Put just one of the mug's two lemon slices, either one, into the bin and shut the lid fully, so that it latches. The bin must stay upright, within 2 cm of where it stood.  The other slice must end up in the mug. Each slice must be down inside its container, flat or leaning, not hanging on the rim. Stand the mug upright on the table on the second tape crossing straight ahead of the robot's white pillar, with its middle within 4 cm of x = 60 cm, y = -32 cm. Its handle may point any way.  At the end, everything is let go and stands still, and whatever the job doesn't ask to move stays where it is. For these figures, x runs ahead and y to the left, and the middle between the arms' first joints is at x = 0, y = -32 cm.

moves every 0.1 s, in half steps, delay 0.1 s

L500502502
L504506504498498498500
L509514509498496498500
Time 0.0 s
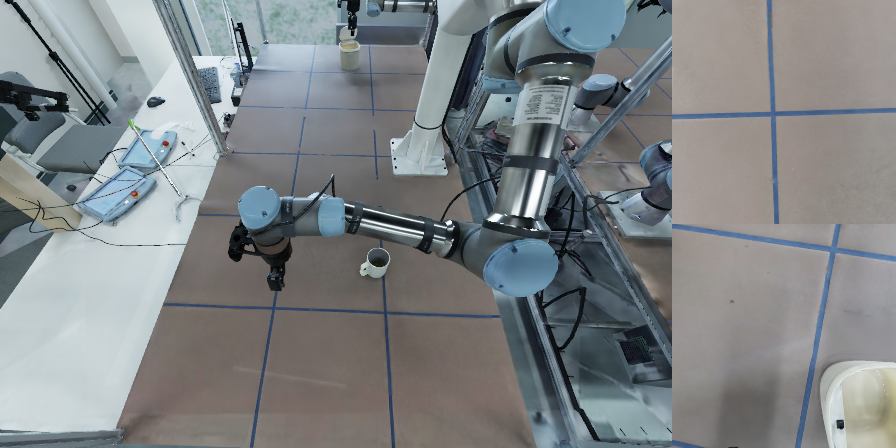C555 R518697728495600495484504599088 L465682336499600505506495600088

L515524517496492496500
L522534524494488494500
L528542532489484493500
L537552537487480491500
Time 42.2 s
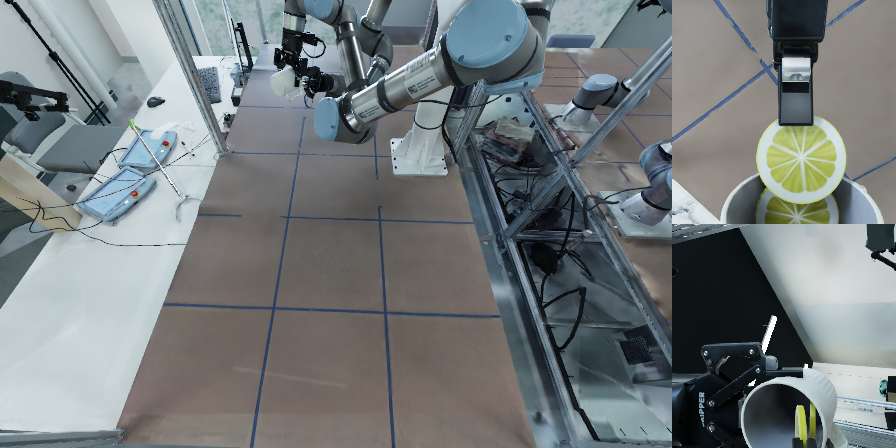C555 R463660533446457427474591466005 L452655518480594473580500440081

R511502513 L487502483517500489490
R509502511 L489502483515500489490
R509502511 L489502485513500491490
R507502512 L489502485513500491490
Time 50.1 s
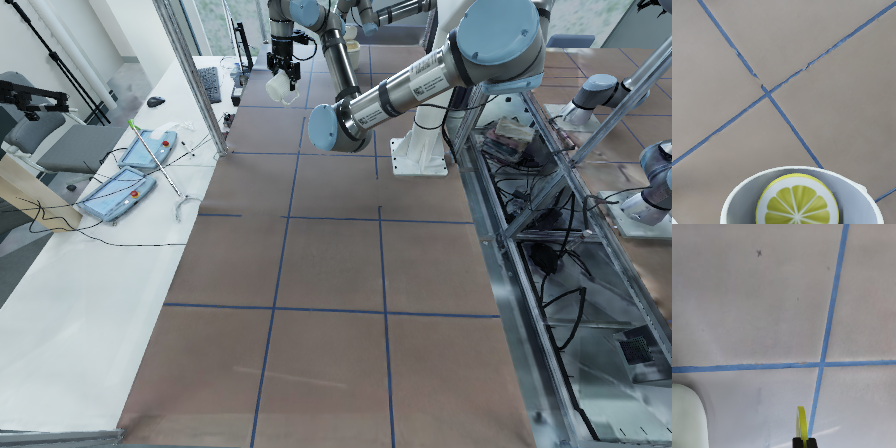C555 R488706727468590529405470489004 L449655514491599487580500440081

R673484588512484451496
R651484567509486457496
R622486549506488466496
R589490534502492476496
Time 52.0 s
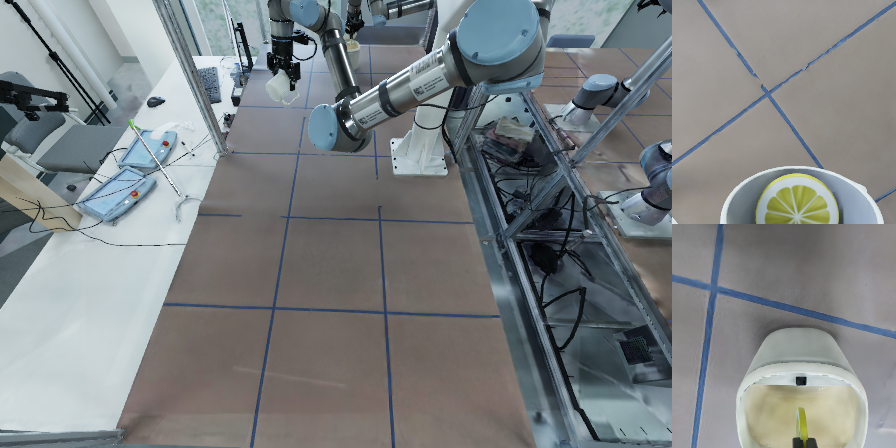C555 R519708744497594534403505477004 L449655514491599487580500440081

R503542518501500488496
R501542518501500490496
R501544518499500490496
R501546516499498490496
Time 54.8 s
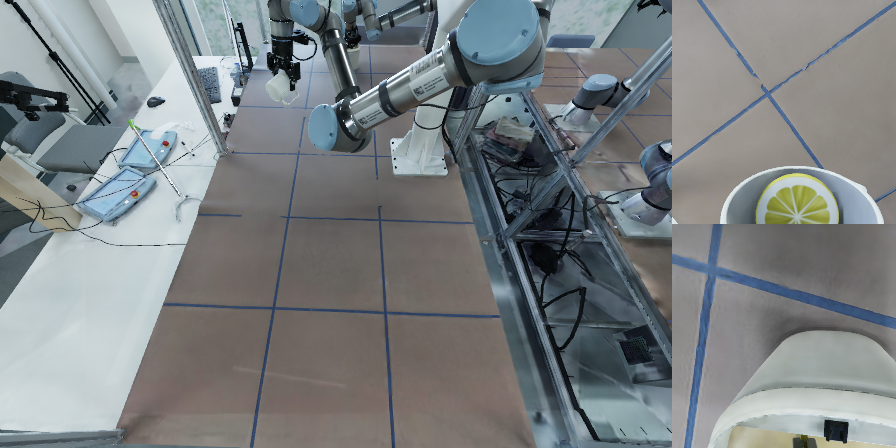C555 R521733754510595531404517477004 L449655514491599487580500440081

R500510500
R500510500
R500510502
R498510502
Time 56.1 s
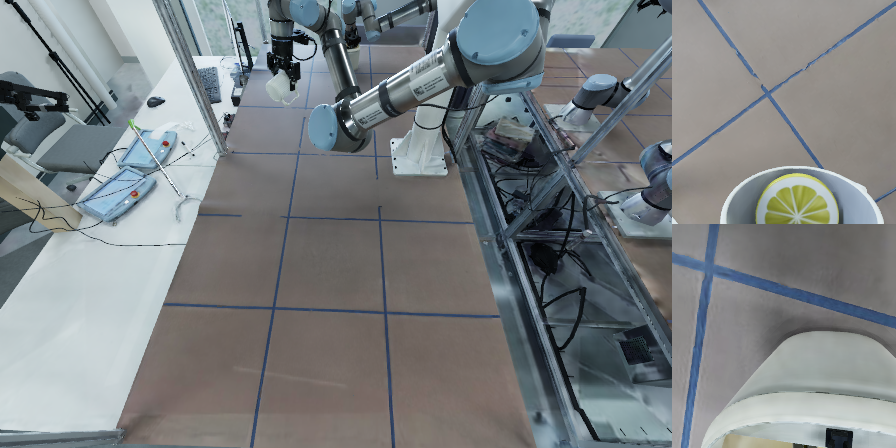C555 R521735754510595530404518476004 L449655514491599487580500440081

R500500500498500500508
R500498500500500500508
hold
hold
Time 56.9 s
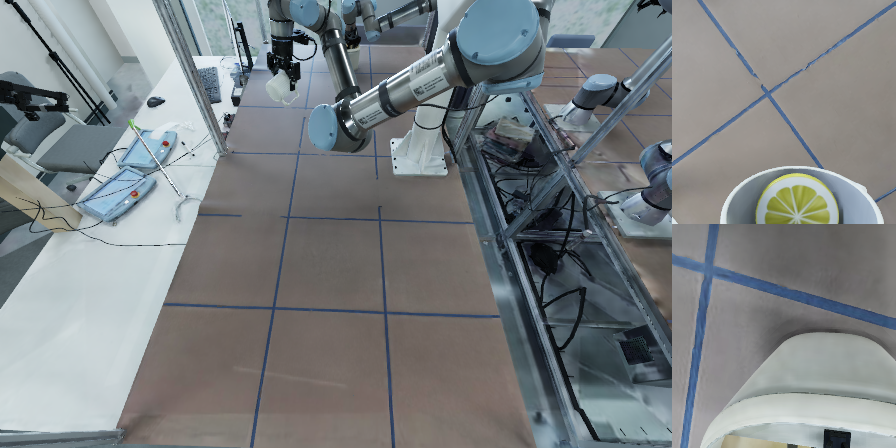C555 R521735754510595529404518476012 L449655514491599487580500440081

R497458488
R499454488504500502500
R499454488
R499452488
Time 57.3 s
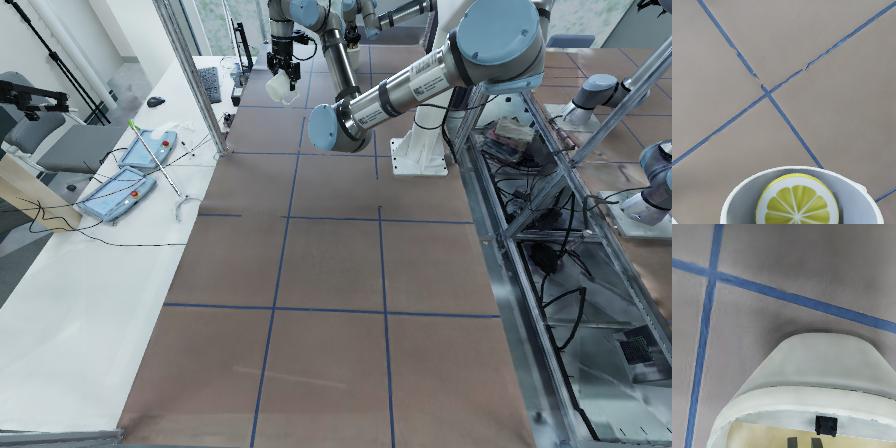C555 R521730752510595530404517476012 L449655514491599487580500440081

R499458488504500500500
R499458490
R499456490502500502500
R499454490
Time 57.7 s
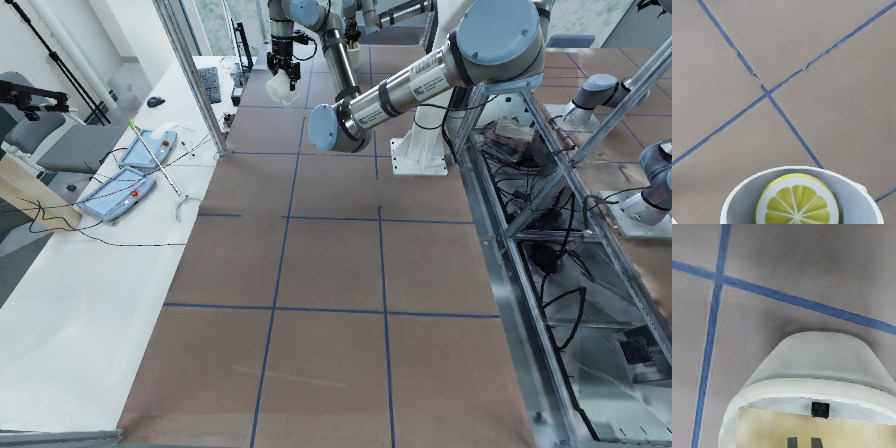C555 R520725751510594532404518477012 L449655514491599487580500440081

R499452490498500504500
R499452490
R499452492
R499452490496500504500
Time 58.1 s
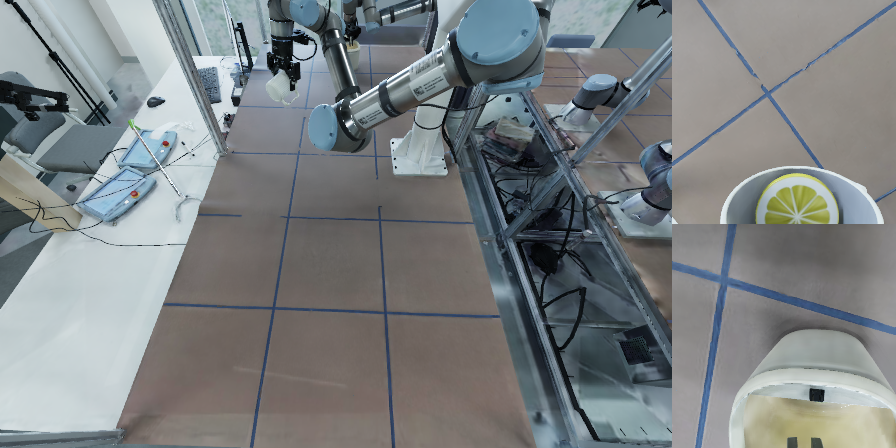C555 R520720749508594532404516477012 L449655514491599487580500440081

R499458492
R500458494494500504491
R500456496492500507491
R502454498488500507491
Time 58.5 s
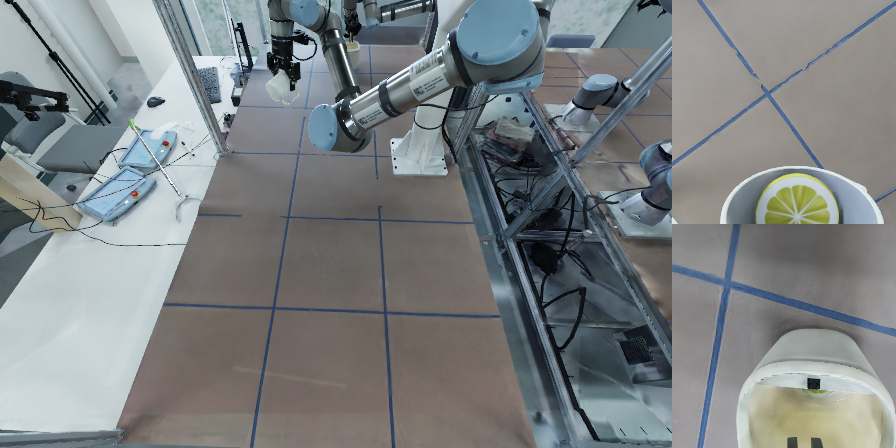C555 R519714748507595530404514476012 L449655514491599487580500440081

R502452498486502507490
R502450498487502509500
R502450498487502509500
R502450498487502509500
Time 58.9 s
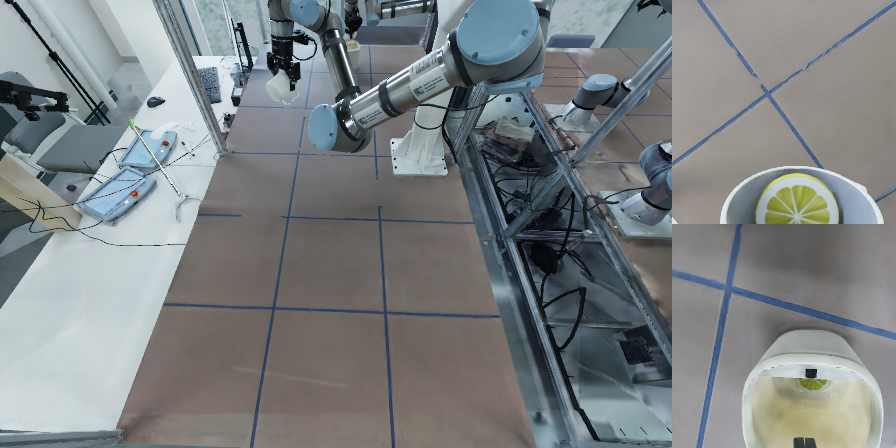C555 R519709748504597526403510476003 L449655514491599487580500440081

R502456498486500507500
R500456502488500507500
R498458506488500505500
R497456510490500505498
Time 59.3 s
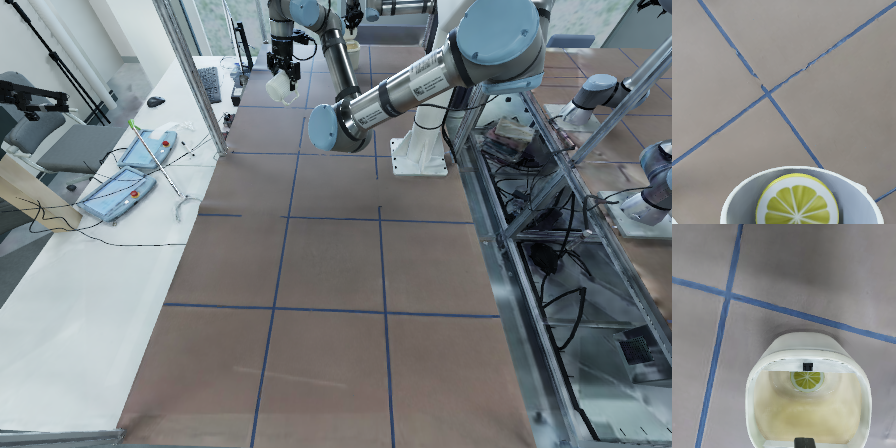C555 R519703748501598521403506476002 L449655514491599487580500440081

R495454512490500505498
R495452514490500507498
R495452514490500507498
R495452514492500507498
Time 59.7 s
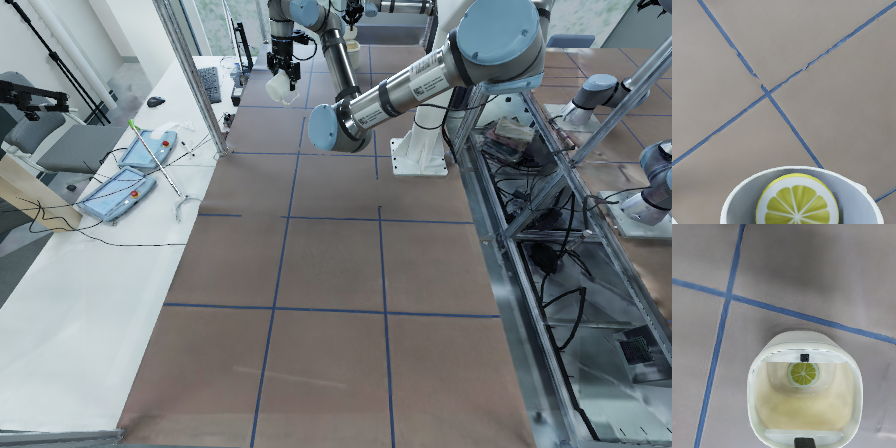C555 R519698749499599517403503476002 L449655514491599487580500440081

R495464518494500504498
R494476523
R494486525
R494494527
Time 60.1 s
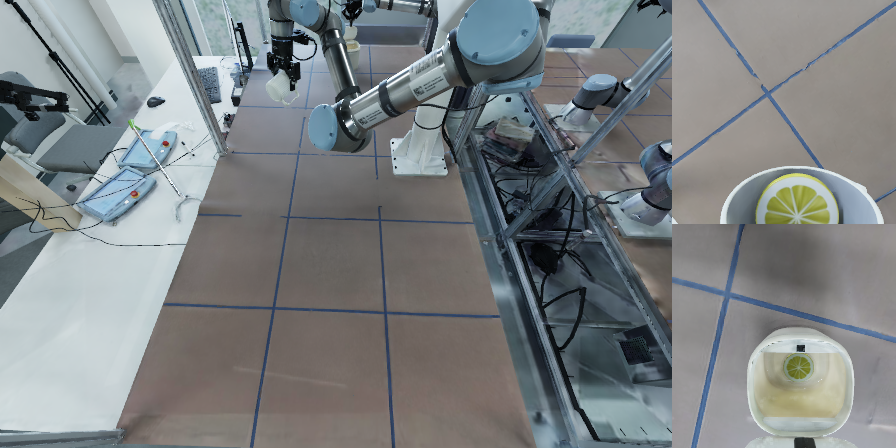C555 R518693751497599514403501476002 L449655514491599487580500440081

R494498527
R494500525
R496500522
R495500520
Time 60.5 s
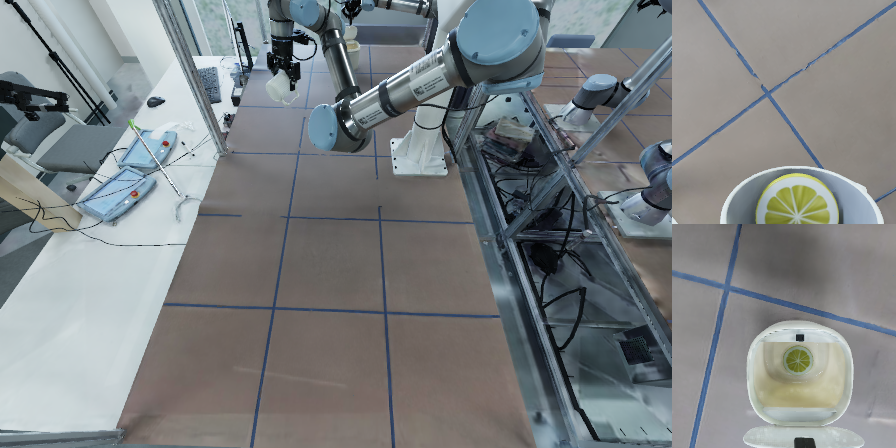C555 R517693754497599514403500476002 L449655514491599487580500440081

R495500518
R497502518
R497502516
R497502514
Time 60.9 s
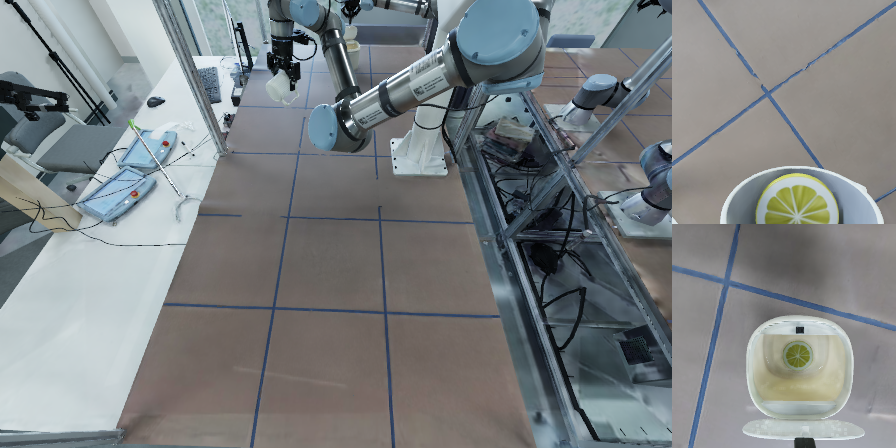C555 R517693756497599514403500476002 L449655514491599487580500440081

R497500512
R497500512
R499500512
R499500510
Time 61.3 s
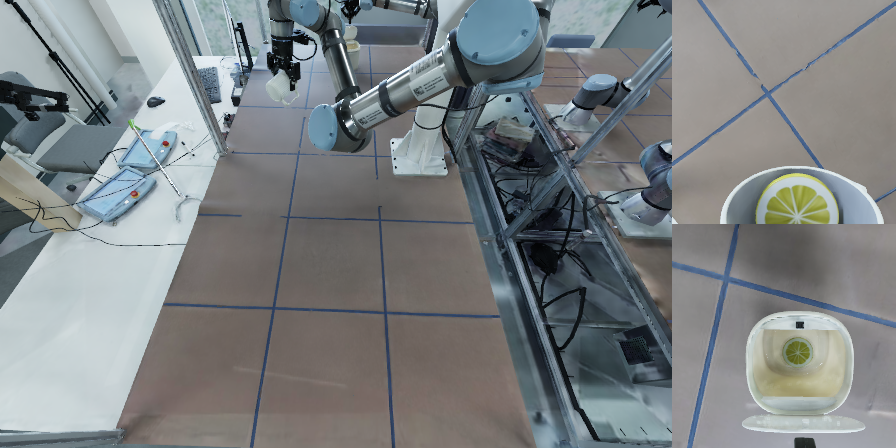C555 R517693758497599514403500476002 L449655514491599487580500440081

R499500510
R499500510
R499500510
R499500510
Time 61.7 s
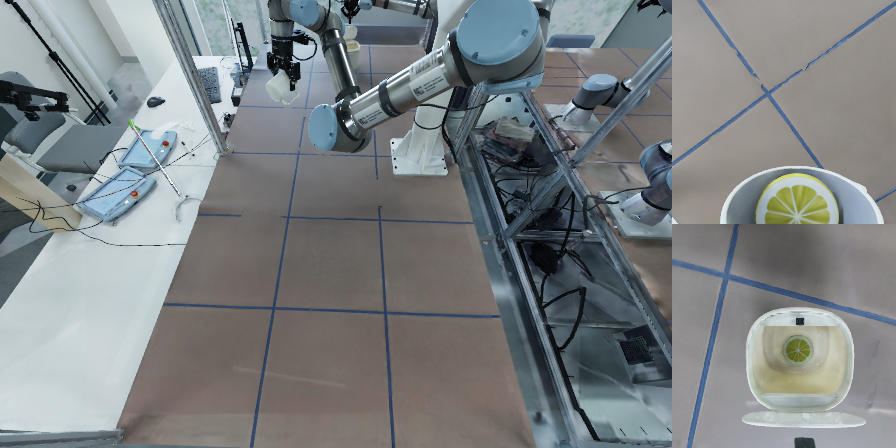C555 R516693759497599514403500476002 L449655514491599487580500440081

R499500510
R499502510
R499502510
R499502508
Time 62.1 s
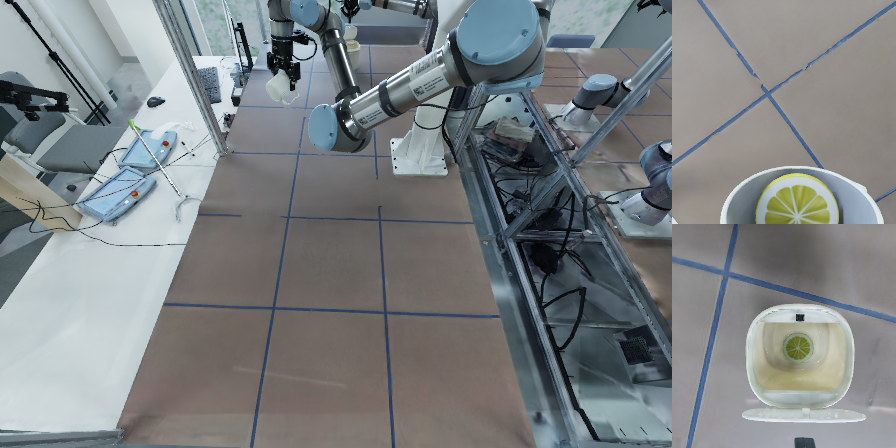C555 R516693760497599514403500476002 L449655514491599487580500440081

R498500506
R498500504
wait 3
R502510496
R503518488
R507528481
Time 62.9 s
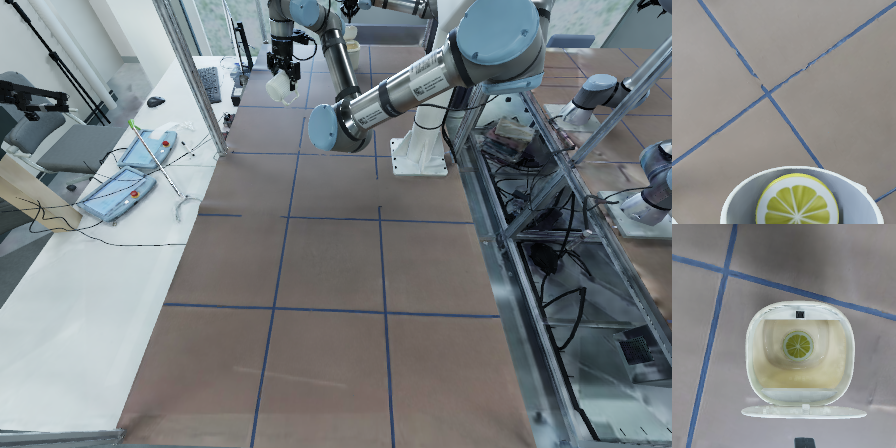C555 R516693761497599514403500476002 L449655514491599487580500440081

R510536475
R510538471
R510540469
R508538469498502500498
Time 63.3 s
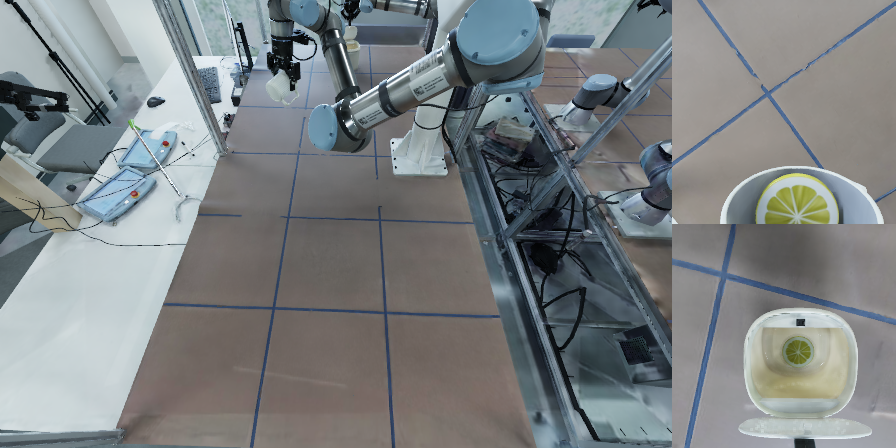C555 R517697758497599514403500476002 L449655514491599487580500440081

R510538467
R510538467494502498498
R509538465494500498498
R509538465492500499498
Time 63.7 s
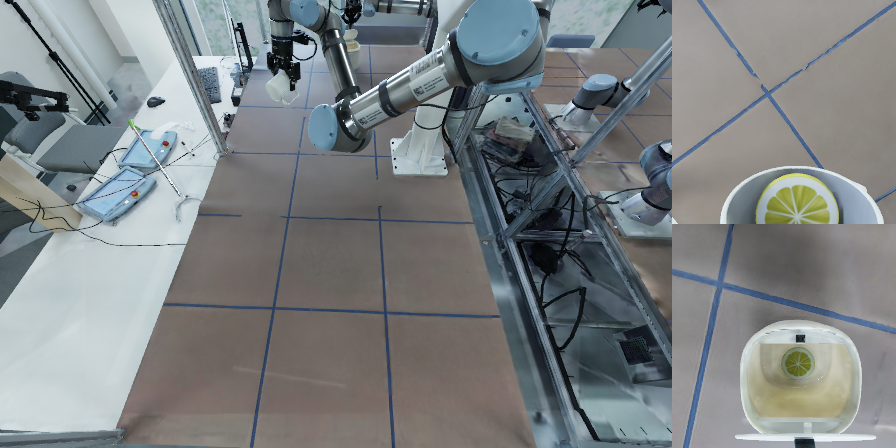C555 R517701755497599513403500476002 L449655514491599487580500440081

R511538465492500497498
R511538465492500497498
R512538467492500497498
R510534471492500499498
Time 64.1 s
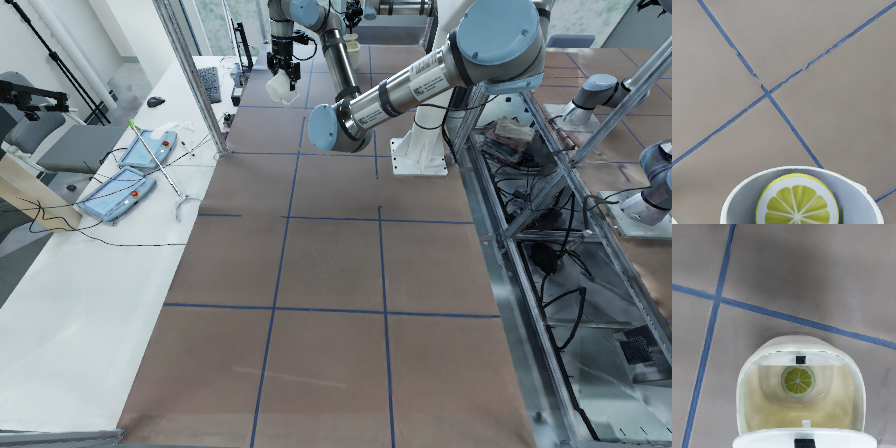C555 R518705750498599510403500476002 L449655514491599487580500440081

R508532477492500499498
R507532481494500498498
R507532485494502498498
R505532488494502498498
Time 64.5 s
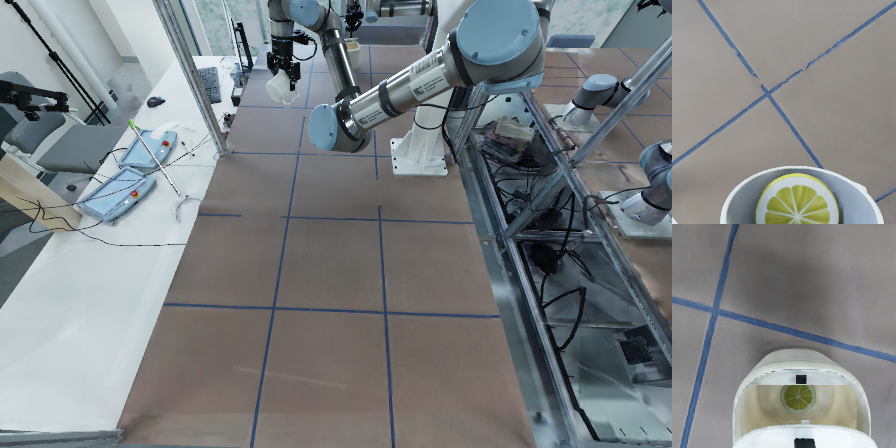C555 R519709748498600507403500476002 L449655514491599487580500440081

R505530490494502498498
R505528490
R505524492496500498498
R505522492
